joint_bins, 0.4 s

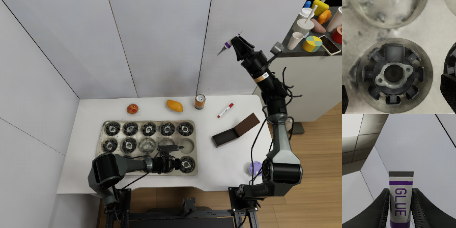R joints -6 85 -92 -58 -50 108, 408 -195 655, 61 61 50, 79 -42 -45, 24. L joints -68 99 -44 30 36 -91, 165 69 65, 27 0 -96, -1 -100 0, 99. Camera -111 17 1082, 50 2 -87, -1 -100 -3

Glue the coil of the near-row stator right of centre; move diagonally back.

128 128 128 128 128 128 26 133 139 131 139 115 119 254
